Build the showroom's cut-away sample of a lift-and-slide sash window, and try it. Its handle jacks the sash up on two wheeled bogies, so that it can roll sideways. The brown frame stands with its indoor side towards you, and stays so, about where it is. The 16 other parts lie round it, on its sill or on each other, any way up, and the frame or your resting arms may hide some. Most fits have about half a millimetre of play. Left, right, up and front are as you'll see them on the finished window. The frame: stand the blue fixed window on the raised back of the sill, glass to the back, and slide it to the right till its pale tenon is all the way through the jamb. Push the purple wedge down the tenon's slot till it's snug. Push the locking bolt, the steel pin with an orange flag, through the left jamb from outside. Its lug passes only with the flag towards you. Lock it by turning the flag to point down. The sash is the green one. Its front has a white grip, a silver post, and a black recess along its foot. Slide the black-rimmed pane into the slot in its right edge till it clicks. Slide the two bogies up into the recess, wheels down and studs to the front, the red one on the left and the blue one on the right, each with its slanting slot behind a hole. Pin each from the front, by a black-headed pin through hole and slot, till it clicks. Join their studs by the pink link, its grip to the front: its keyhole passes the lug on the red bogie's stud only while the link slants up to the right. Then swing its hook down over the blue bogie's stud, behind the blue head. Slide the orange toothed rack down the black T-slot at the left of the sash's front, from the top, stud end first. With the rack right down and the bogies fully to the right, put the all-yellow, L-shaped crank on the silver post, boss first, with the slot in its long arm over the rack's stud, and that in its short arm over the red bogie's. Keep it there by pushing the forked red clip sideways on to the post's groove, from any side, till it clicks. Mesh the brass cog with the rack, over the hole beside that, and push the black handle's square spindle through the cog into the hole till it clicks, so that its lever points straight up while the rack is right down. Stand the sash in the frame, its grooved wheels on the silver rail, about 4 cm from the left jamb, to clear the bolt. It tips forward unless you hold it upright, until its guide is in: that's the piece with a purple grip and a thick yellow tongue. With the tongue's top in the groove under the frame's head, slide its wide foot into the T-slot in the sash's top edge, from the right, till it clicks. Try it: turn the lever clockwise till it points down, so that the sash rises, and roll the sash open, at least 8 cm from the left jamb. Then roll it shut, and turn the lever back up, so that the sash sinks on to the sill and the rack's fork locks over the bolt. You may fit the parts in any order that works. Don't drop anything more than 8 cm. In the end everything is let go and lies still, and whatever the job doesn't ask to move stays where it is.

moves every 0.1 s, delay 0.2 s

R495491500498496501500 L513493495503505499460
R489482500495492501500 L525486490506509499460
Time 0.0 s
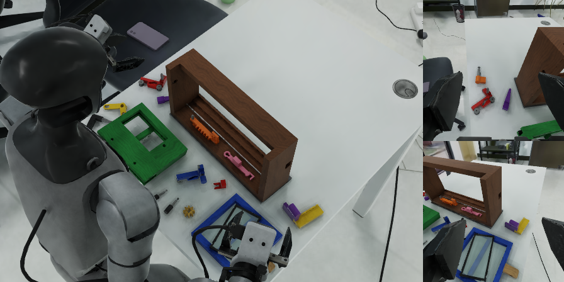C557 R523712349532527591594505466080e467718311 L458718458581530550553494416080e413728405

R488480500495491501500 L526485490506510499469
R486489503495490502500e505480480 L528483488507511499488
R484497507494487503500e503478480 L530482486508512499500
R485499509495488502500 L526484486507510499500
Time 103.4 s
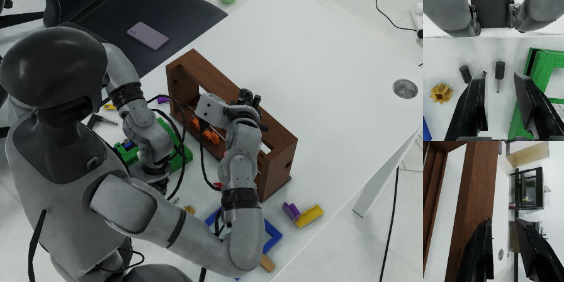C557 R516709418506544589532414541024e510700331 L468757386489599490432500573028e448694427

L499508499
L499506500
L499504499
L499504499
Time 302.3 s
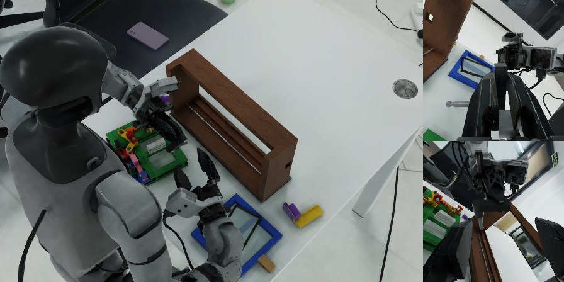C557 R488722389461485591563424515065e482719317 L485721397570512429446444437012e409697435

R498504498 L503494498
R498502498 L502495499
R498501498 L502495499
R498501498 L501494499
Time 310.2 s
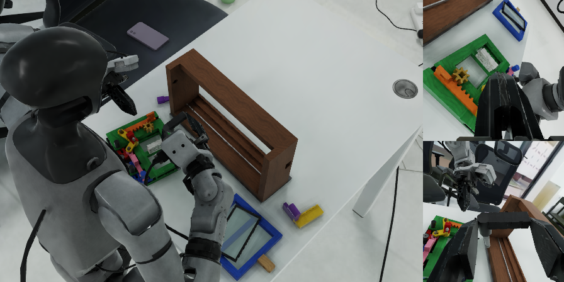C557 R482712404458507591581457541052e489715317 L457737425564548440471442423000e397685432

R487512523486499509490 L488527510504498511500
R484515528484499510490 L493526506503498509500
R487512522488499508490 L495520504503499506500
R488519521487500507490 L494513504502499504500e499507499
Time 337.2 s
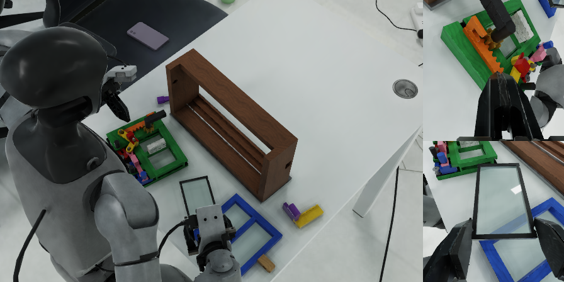C557 R495749369477551583597502526063e478703300 L451750430557562446483445418000e398689433

R490511515500485499490
R492510512500490499490
R495509509501494499490
R498507506
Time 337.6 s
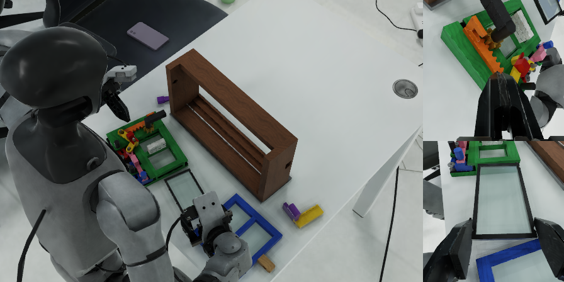C557 R491753376459551576589502546063e485708306 L451750430557562446483445418000e398689433

R500506505
R501503505
R502501506
R502500506502500498490
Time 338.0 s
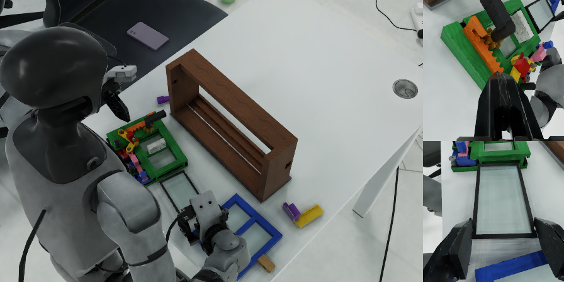C557 R489757377456551574587504549063e485710309 L451750430557562446483445418000e398689433

R502500506502500498490
R502501505503500498490
R503501505
R503501504
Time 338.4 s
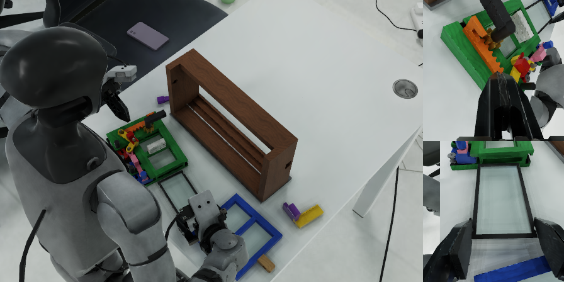C557 R488758378456551573587504550063e485712310 L451750430557562446483445418000e398689433

R504500503
R504499502
R504499502
R504499502
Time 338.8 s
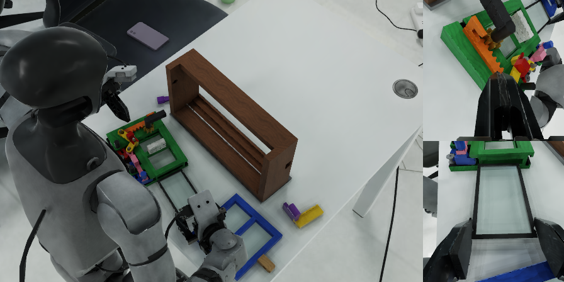C557 R488759379456550574587503550063e485712311 L451750430557562446483445418000e398689433

R504499502
R504499501
R503499501
R503499501
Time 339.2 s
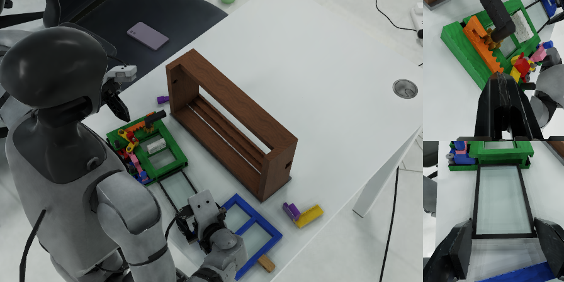C557 R488759379456550574587502550063e485713311 L451750430557562446483445418000e398689433

R503499501
R502499500
hold
hold
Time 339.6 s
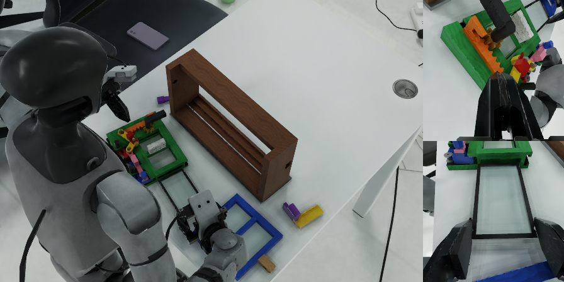C557 R489759379456550575587501550063e485713311 L451750430557562446483445418000e398689433

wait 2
R498499503 L500505500
R497498505 L500511500
R497499505 L500509501
R496498504 L500507501
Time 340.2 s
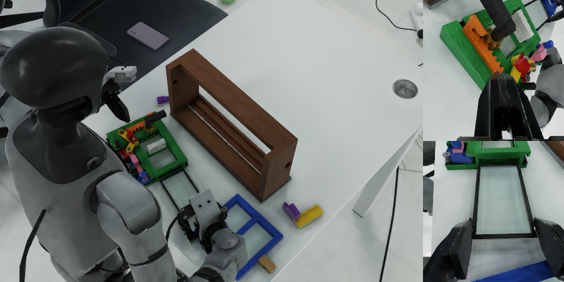C557 R489759379457551575587501549063e485713311 L451751430557562446483445418000e398690433

R496499503 L500507500
R496498502 L501506500
R496499502 L501504500
R496499502 L499504500499500501500
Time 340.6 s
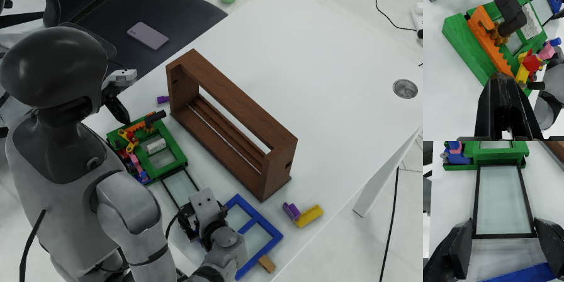C557 R489759380458551575587501549063e485713311 L451753430557563446483445418000e399692433

R497499502 L497505500499499502500
R498499501 L496506499
L495508499500499503500
L494509499500499504500
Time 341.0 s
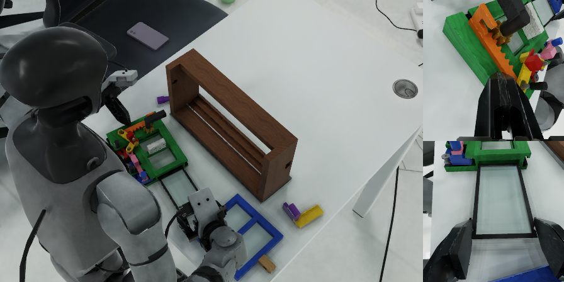C557 R489759380457551574587501549063e485713311 L451754431557562446483445418000e399693433

L493510499500499505500
L492511499500498506500
L492511499500498506500
L492511499500498506500
L492511499500498505500
L493511499500499505500
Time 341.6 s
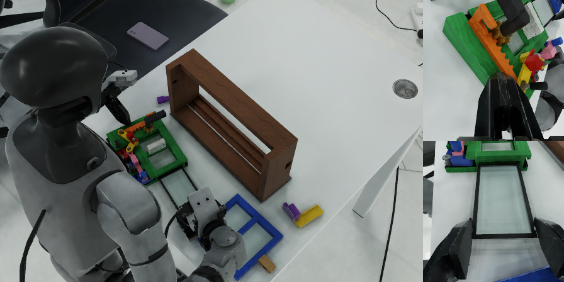C557 R488759381457551575587501550063e485713311 L451754431557562446482445418000e399693433

L493511499500499505500
L492511499500498506500
L492511499500498506500
L492511499500498506500
L492511499500498505500
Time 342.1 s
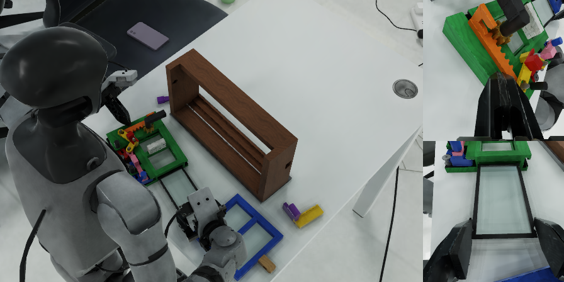C557 R488759381457551575587501550063e485713311 L451754431557562446482445418000e399693433

L492511499500498505500
L493511499500498505500
L493511499500498506500
L492511499500498506500
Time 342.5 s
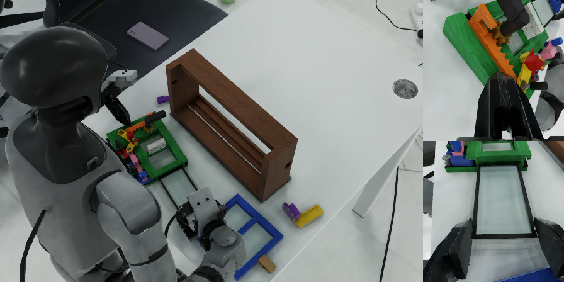C557 R488759381457551575587501550063e485713311 L451754431557562446482445418000e399693433

L492511499500498506500
L492511499500498505500
R499500502 L492511499500499505500
R498500504 L493511499500498505500
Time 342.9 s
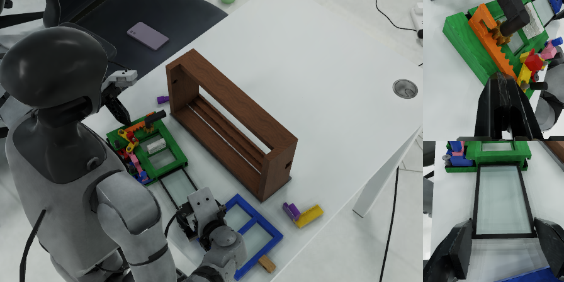C557 R488758381457551575587501550063e485713311 L451754431557562446483445418000e399693433

R497500505 L492511499499498506500
R497500506 L492511499500498506500
R496500507 L492511499500498506500
R495499509 L492511499500499505500
R495497509 L493511499500499505500
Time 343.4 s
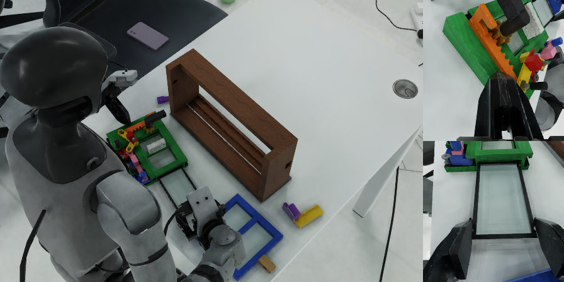C557 R488759381457552574587502550063e485713311 L451754431557562446483445418000e399693433

R496496509 L493511498499499505500
R497495508503500500490 L493511497499499505500
R497495507503500500490 L493511497499499505500
R497495507503500500490 L493511497499499505500
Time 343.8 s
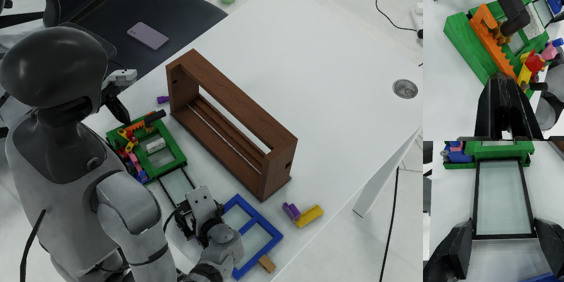C557 R487760381457553573587502549063e485713312 L451754431557562447483445418000e399692433

R498495507503500501490 L493511496499499505500
R497495507504500501490 L493511496499499505500
R498495507504500501490 L494511496500499505500
R498495507503500501490 L493511496500499505500
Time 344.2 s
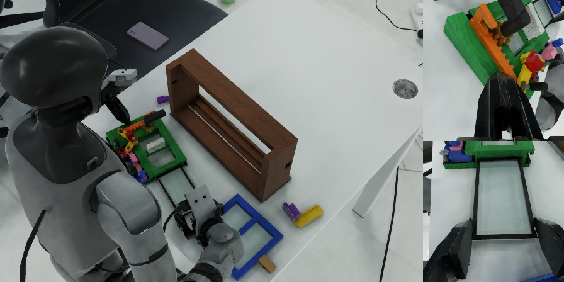C557 R487760381457553573587502550063e485713312 L451754431557562447483445418000e399692433

R498495507503500501490 L493511496499499505500
R498495507503500501490 L493511497499499505500
R498495507503500501490 L493511496499499505500
R498495507503500501490 L493511496499499505500
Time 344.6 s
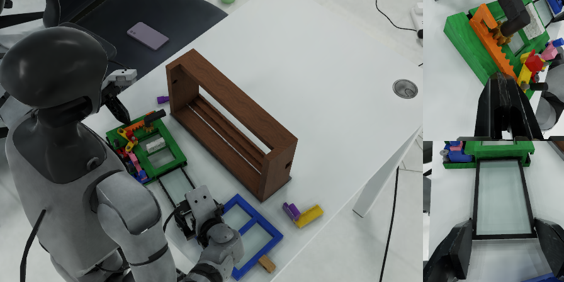C557 R487760381457553573587502550063e485713312 L451754431557562447483446418000e399692433

R498495507503500501490 L494511496499499505500
R498494507503500501490 L493511497499499505500
R498495507503500501490 L493511496499499505500
R498495505502500500490 L493511496499499505500
R499495503500500499490 L494511496499499505500
R500495502499501499490 L493511496499499505500
R501495500499501498490 L493511496499499505500
R502497498498501498490 L494511496499499505500
R503497497498500498490 L494511496499499505500
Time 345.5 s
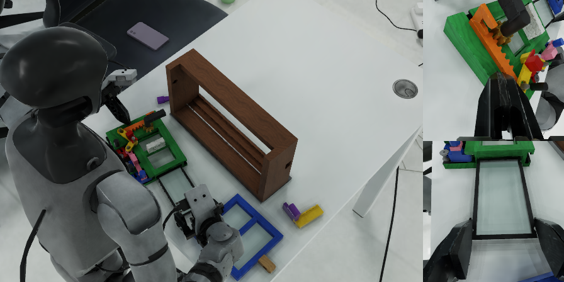C557 R487759381458555572587502549063e485713311 L451754431557562447483446418000e399692433

R503499497 L493511496499499505500
R503500498 L493511496499499505500
R503500499 L494511496499499505500
R503500499 L494511496499499505500
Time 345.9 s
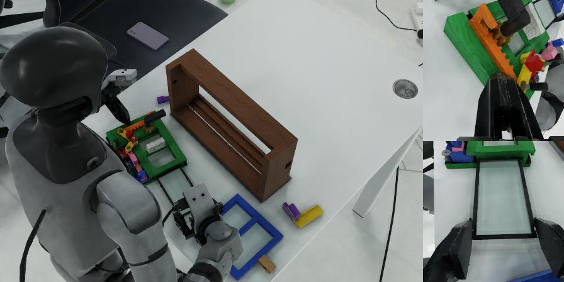C557 R487759381459556571587502549063e485712310 L451754431557562447483446418000e399692433

R503500499 L493511496499499505500
R503500499 L494511496499499505500
R502500500 L494511496499499505500
R502500500 L493511496499499505500
L493511496499499505500
L493511496499499505500
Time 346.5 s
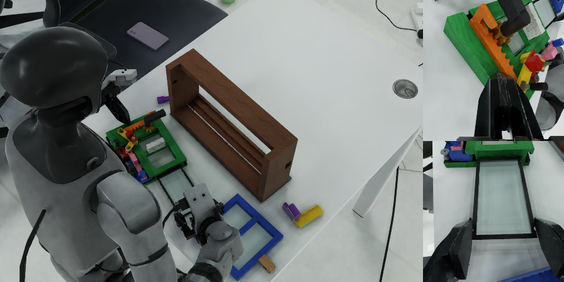C557 R488759380459557571587502549063e485712310 L451754431557562447483446418000e399692433

L494511496499499505500
L494511496499499505500
L493511496499499505500
L493511496499499505500
L494511496499499505500
L494511496499499505500
R499499501 L493511496499499505500
R499499502499500499490 L493511496499499505500
R497499504 L493511496499499505500
R496499505 L494511496499499505500
R495501504 L494511496499499505500
R494501505 L493511496499499505500
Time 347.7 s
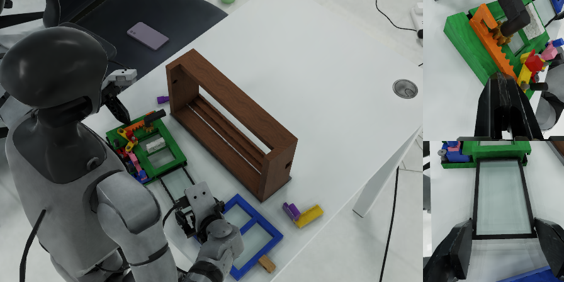C557 R488758381460558571588501548063e486711310 L451754431557562447483446418000e399692433

R493501506 L493511496499499505500
R492500507 L493511496499499505500
R492499507 L493511496499499505500
R492497507503499501490 L494511496499499505500
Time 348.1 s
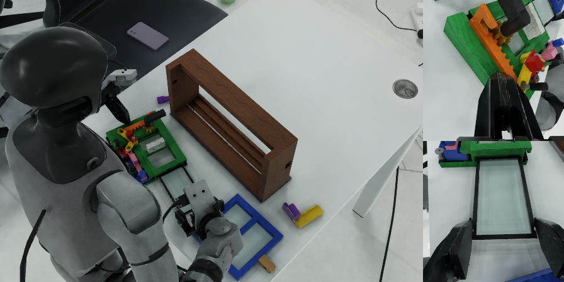C557 R488759382461560570588502548063e486712311 L451754431557562447483446418000e399692433

R493496507503499501490 L493511496499499505500
R493495507503499501490 L493511496499499505500
R493495507503499501490 L494511496499499505500
R493495507504499501490 L494511496499499505500
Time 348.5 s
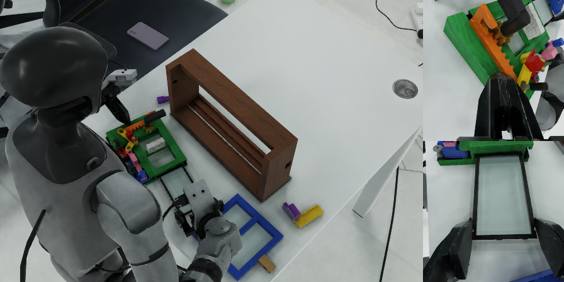C557 R488760382461561569588502547063e486712311 L451754431557562447483446418000e399692433

R493495507504498501490 L493511496499499505500
R493495507504498501490 L493511496499499505500
R493495507504499501490 L494511496499499505500
R493495507504499501490 L493511496499499505500
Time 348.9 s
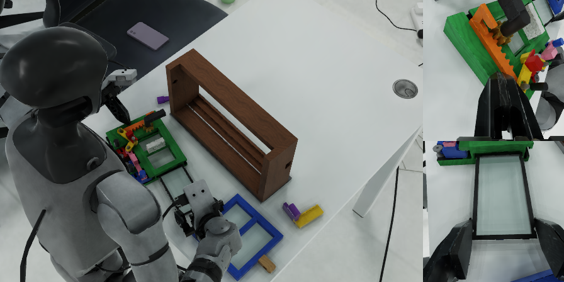C557 R488760382461561569588503547063e486712311 L451754431557562447483446418000e399692433

R493495507504499501490 L494511496499499505500
R493495507504498501490 L494511496499499505500
R493495507504498501490 L493511496499499505500
R493495507504498501490 L494511496499499505500
R493495507504499501490 L494511496499499505500
R493495507504499501490 L493511496499499505500
R495495504502498500490 L493511496499499505500
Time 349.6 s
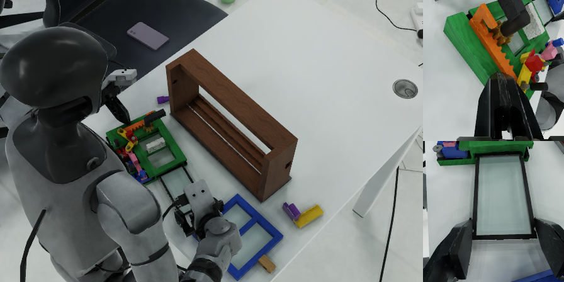C557 R488760382461561569588503547063e486712311 L451754431557562447483446418000e399692433

R496496502501498499490 L494511496499499505500
R497496501500498499490 L493511496499499505500
R498497499499499499490 L493511496499499505500
R499498498499499498490 L494511496499499505500
R500499497498499498490 L494511496499499505500
R501500496 L493511496499499505500
